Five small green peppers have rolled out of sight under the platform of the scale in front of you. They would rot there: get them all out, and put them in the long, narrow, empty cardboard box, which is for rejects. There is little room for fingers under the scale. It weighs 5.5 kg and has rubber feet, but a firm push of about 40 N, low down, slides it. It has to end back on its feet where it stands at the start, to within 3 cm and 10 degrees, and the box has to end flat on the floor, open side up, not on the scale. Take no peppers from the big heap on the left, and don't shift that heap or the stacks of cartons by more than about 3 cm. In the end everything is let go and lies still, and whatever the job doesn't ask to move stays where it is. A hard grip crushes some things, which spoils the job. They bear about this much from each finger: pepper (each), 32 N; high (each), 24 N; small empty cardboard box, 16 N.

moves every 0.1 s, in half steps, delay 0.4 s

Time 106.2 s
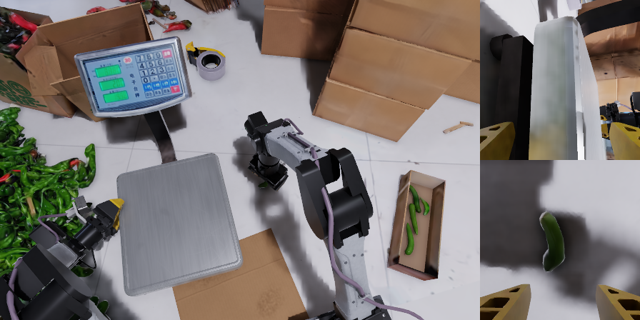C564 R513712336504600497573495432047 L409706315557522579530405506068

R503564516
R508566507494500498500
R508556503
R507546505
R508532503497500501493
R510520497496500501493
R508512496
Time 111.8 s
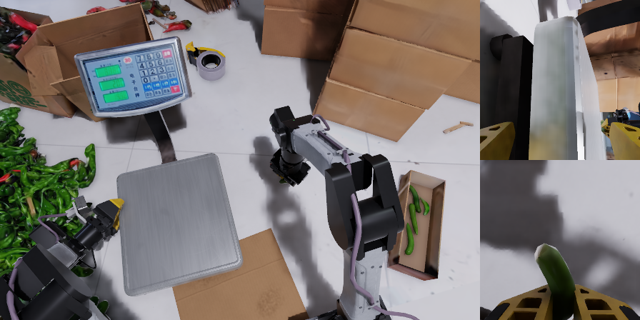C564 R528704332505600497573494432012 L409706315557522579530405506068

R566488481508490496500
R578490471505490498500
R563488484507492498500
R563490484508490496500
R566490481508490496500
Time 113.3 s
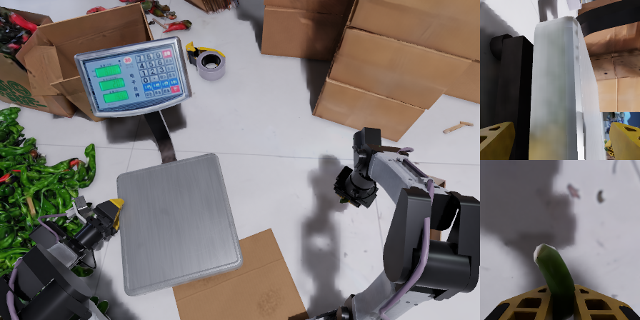C564 R569703316507600501577495436012 L409706315557522579530405506068

R554492481507488498500
R561494479507488498500
R573494473507488498500
R554494481506490500500
R551494482507488498500
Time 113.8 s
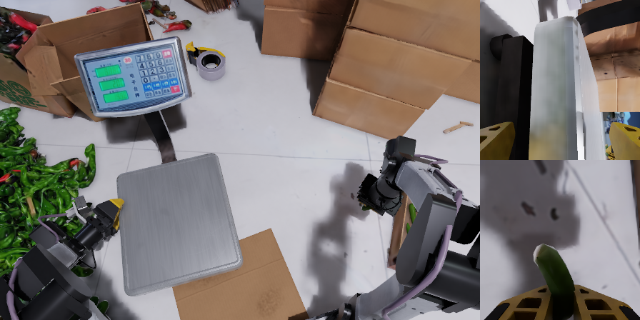C564 R582702311508600502578495438011 L409706315557522579530405506068

R557494482507488498500
R573494475507488498500
R554494485506490500500
R557494491509488499500
R566496494509488499500
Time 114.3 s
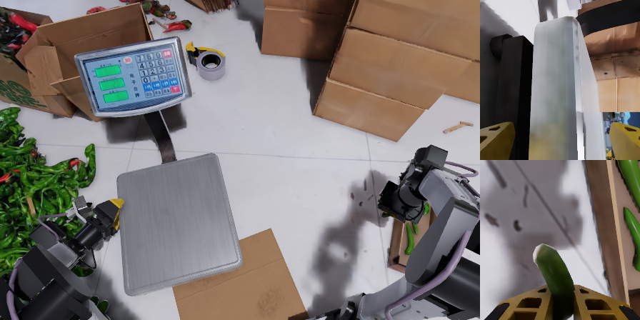C564 R595702306509600503580495440011 L409706315557522579530405506068

R582496489511488500500
R564498500509488499500
R547526504508488501500
R542550509508488501500
R539566503506490502500
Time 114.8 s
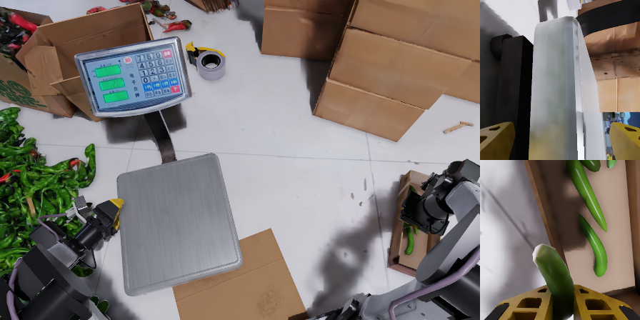C564 R607702299510599505581495441011 L409706315557522579530405506068

R524574498503494503500
R508580501503494503500
R492568499502496507500
R483554494499496510500
R487532495502498507513
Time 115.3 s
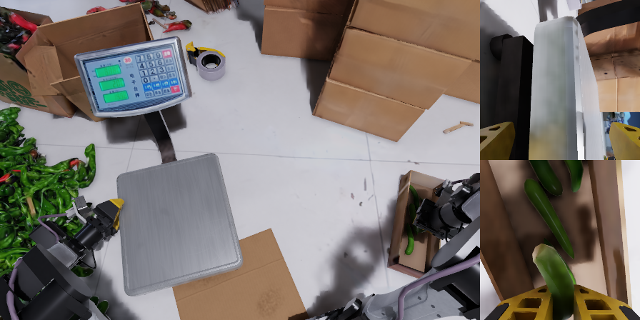C564 R618709297512599508583495444011 L409706315557522579530405506068

R494520500502498505513
R490516499502498507507
R490516499502498507500
R490516499502498507500
R491516497502498507500
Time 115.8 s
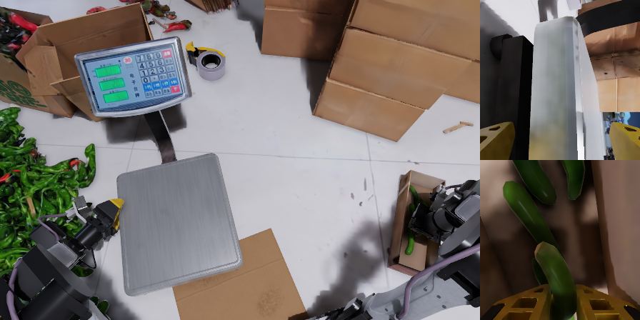C564 R619718298512599509583495445020 L409706315557522579530405506068

R492472497
R494424498
R500384511506496506500
R526350539520494503500
R508380554527494501500
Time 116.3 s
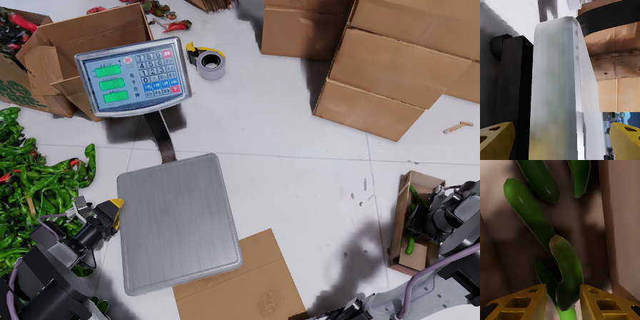C564 R618719297510599509584497445023 L409706315557522579530405506068

R470426549526494503500
R429462538521492512500
R430476528514494514500
R424478528514494515500
R418476528514496515500
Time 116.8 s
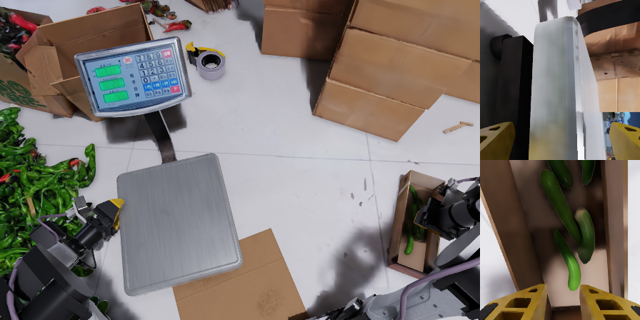C564 R615703297500600510585505447023 L409706315557522579530405506068

R406476530515496516500
R425476526514498514500
R427476527514500514500
R423478530516498514500
R408478533515496516500
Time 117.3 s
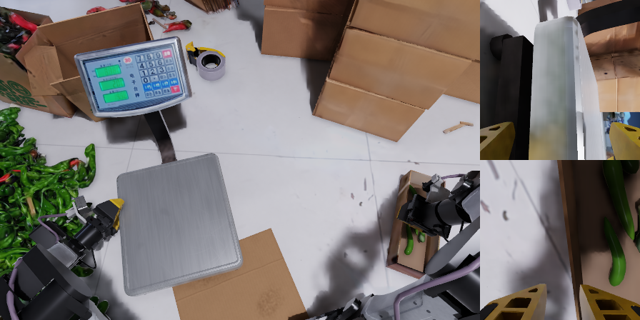C564 R601702300488598515586518452023 L409706315557522579530405506068

R426478529514498514500
R427478527514500515500
R422478527515500516500
R407478528515498518500
R424478524514498515500
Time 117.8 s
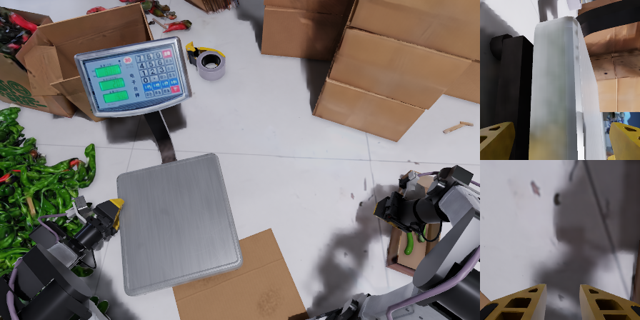C564 R586701303478595520585529457023 L409706315557522579530405506068

R424478524513500517500
R418478526512500519500
R405478528513498522500
R424478522510498519500
R423478519510500519500
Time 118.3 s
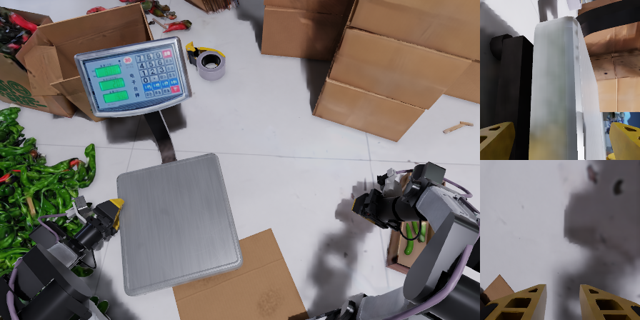C564 R572701307468592525583539461023 L409706315557522579530405506068

R418478522512500519500
R403478521513498522500
R422478515508498520500
R421478514507500522500
R417478519509498522500
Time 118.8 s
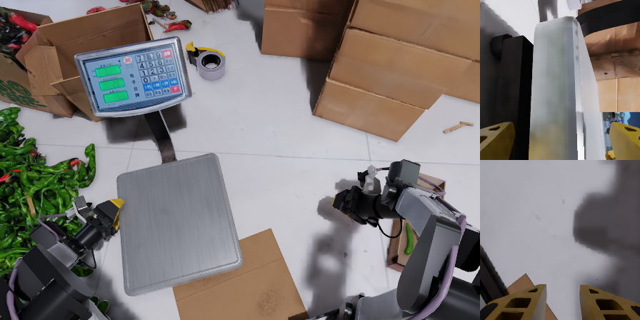C564 R558701311459586529580549467023 L409706315557522579530405506068

R403480516508496524500
R422480510505498521500
R421482508503500522500
R416484510503498522500
R403484510504496525500
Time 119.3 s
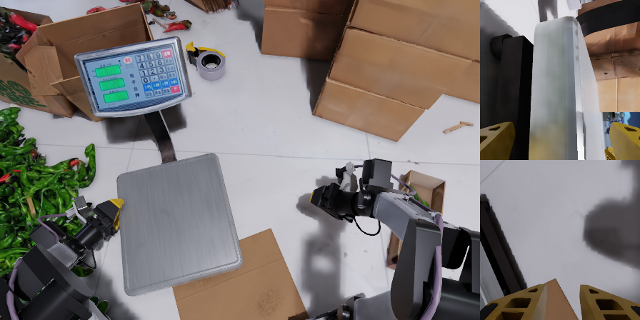C564 R541700315448578534576561475023 L409706315557522579530405506068

R423490502499498521500
R424498498494498521500
R418500503496498522500
R405498504498496525500
R425500496493496521500
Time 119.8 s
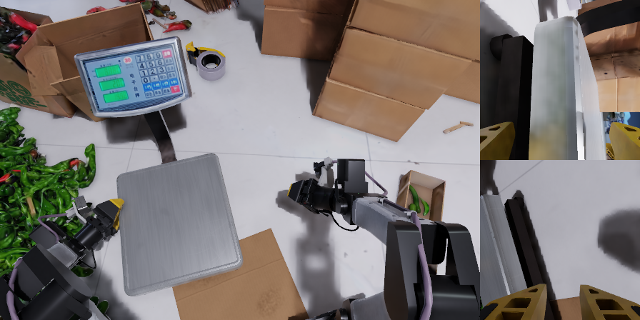C564 R527698319440570538570569483023 L409706315557522579530405506068

R427502497491498520500
R421502506495496520500
R407502509498494523500
R428502506494496517500
R435504521495496520524
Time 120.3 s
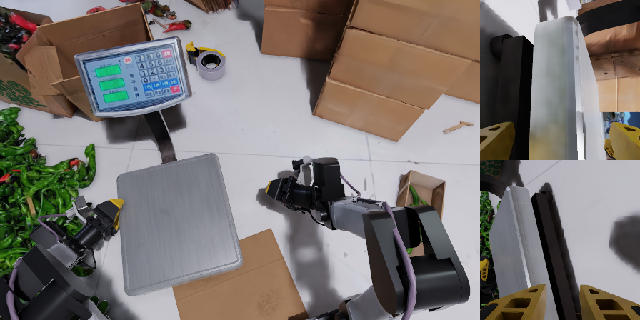C564 R512697322431561539562578489023 L409706315557522579530405506068

R433502544503496522524
R427504557506494524512
R436502541501494520500
R450500537500494517526
R462498542503494516526
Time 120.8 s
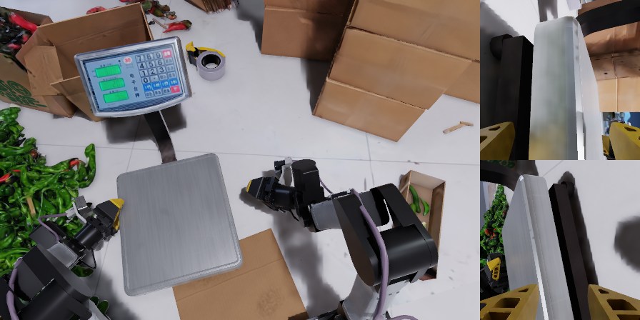C564 R498700326422550538552585494046 L409706315557522579530405506068

R466498543505494515512
R471498534503494514500
R473496528502494511500
R476494525503494510500
R479492524505496510500
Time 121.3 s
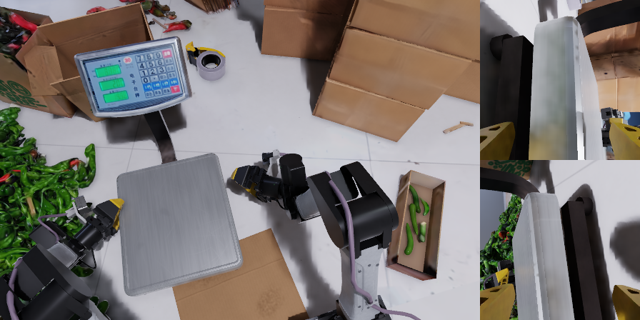C564 R491704333418542538544590497071 L409706315557522579530405506068

R480490525506496508500
R481492523504496508500
R482492526504496508500
R484490520504496508500
R486488516502498505500
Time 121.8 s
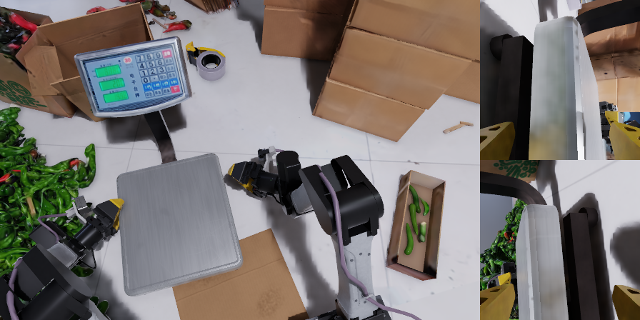C564 R488706338415538537540592499071 L409706315557522579530405506068

R488486510
R489486513
R489486513
R489486513
R490488509
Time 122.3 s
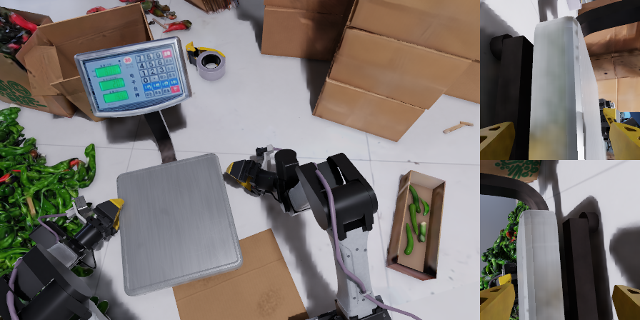C564 R487708339414536535538592500071 L409706315557522579530405506068

R492494504
R494498500
R494498498
R496500499
R497500497
hold
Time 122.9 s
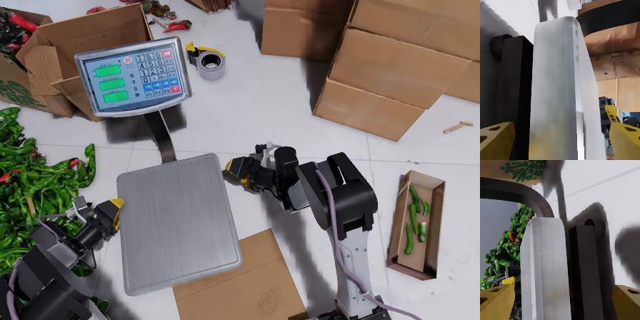C564 R487706341413534536537593501071 L409706315557522579530405506068

hold
hold
hold
hold
R485500488500496500500 L509500510496502501500
R470498477500490500500 L520502522492502499500
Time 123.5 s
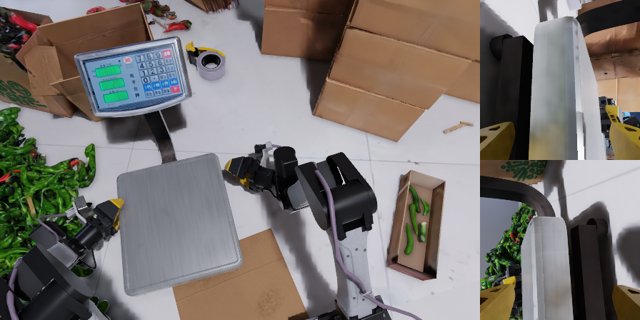C564 R486706341413534536537593501071 L409706315557522579530405506068

R458498468500488500500 L518502521493502495500
R455498465500486500500 L513500517498502489500
R459498466500488500500 L504500508500500483500
R462496469500488500500 L505502504501500479500
R477498481498494506495 L509508499497502480500
R490498492496498511495 L513516492492502480500
R501502498493500514500 L511518493495502485500
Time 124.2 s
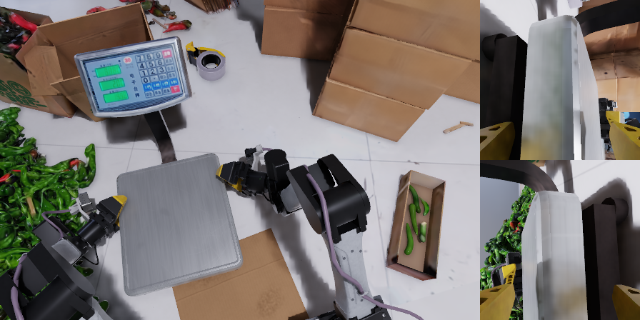C564 R479706336411534529536593504071 L411706317557522579529404506068

R506510496488500515500 L508514496497502490500
R505508498488500517490 L507514498498502487489
R507508498486502516490 L505514498500500483489
R508510501485502512460 L503508499501500485460
R506510500487500506460 L509508493495500483460
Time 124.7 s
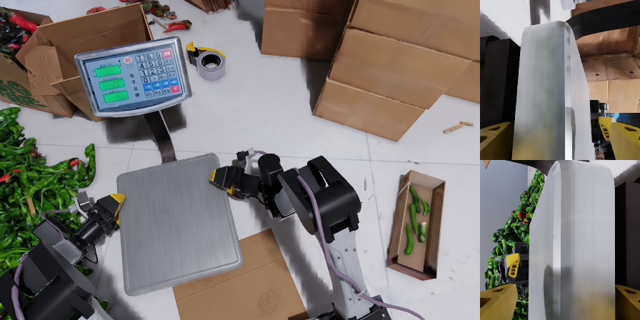C564 R474704333407527526530595508067 L411705318559518579523403505068

R504492501494498504460 L512498491497502486460
R504486501497498503460 L512492491498504487462
R502476507501498503460 L506482494501504490462
R500464511503498503490 L501470496503504491462
R501452515507498505490 L497458501507504492490
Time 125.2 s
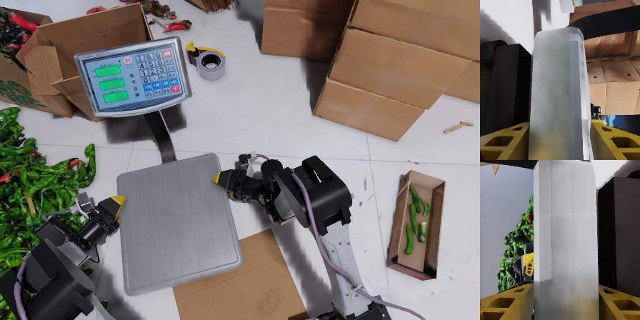C564 R475706333406521527523597504041 L410707319558515580521402504040

R499438521511498504490 L494444504511504493490
R498432523514500503490 L494438506511506493490
R499426525518500504490 L491432507512506496490
R499424527520502505490 L490430509513508498490
R499422527520502505490 L492428510515508499490
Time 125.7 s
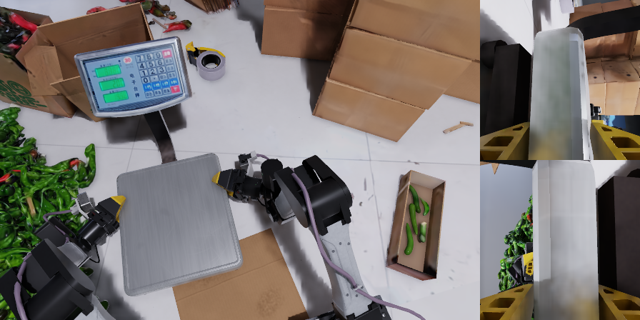C564 R475706333406521526523597503041 L410707319558515580520402504040

R499422527520502505490 L490426509515508499490
R499420527521504506490 L490426509515508499490
R499420527521504506490 L490426509515508499490
R499420527521504506490 L490426509515508499490
R499420527521504506490 L490426509515508499490
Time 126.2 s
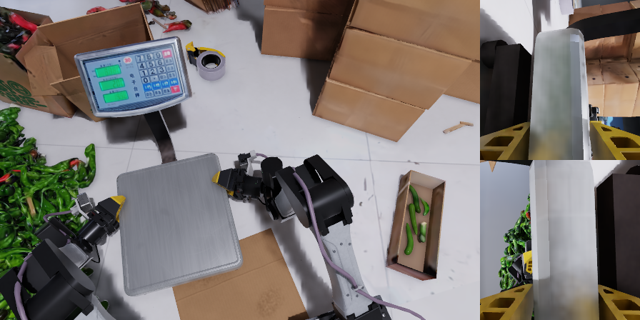C564 R475706333405522524523597501041 L410707319557515581519402504039

R499420527521504506490 L490426509516508502490
R499422527521504506490 L492426510516508502490
R499422527523504506490 L492426510516508502490
R497424526523504506490 L492428510516508502490
R496426524523504506490 L493428508516510504490
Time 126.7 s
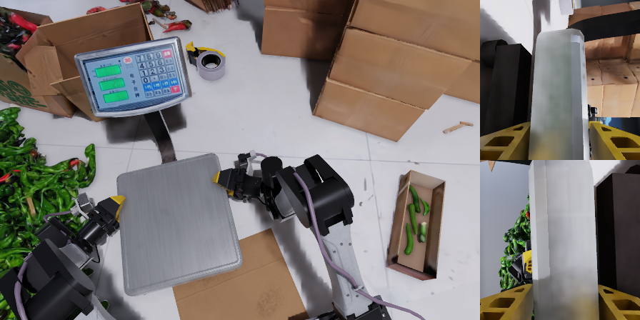C564 R475707333405523523524597501041 L410707319557514581518402505039

R496428524523502506490 L493430508518510504490
R496432522523502508490 L493430508519510507490
R496434522523502508490 L495432507519510507490
R496440522521500507490 L495434507519510507490
R497444520521500507490 L495434507519510507490
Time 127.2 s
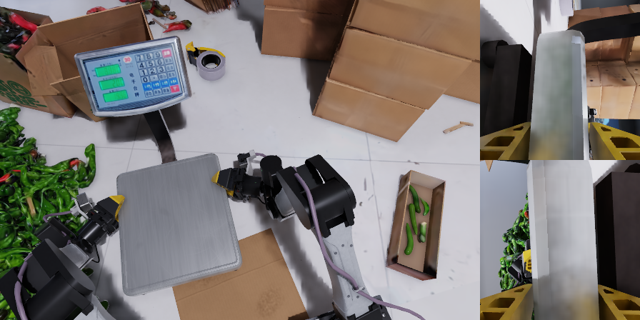C564 R474706333406524523525597499041 L409707319557514581516401506039

R498444518521498507490 L496436505521510507490
R498444518518498509490 L496438505521510507490
R496446516518496509490 L499440504521510507490
R498450512516496508490 L497440501521510507490
R498452512516494508490 L497440501520510509490
